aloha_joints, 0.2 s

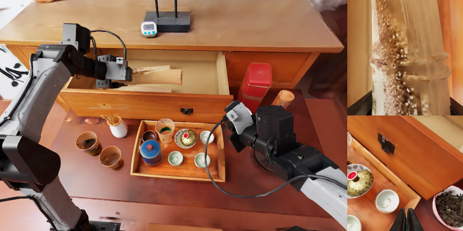R joints 26 67 50 -19 -4 -19, 325 -142 194, 71 41 -57, 62 -75 23, 4. L joints -1 110 115 -59 27 89, 477 221 247, 50 -47 -73, -82 1 -57, 56. Camera 13 -1 698, 56 6 -83, 6 -100 -3
[-0.021, 1.924, 2.001, -1.035, 0.480, 1.560, 0.57, 0.447, 1.166, 0.879, -0.325, -0.066, -0.335, 0.04]

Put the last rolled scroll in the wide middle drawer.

[0.016, 2.057, 2.172, -1.048, 0.516, 1.554, 0.46, 0.513, 1.205, 0.771, -0.188, 0.135, -0.155, 0.04]
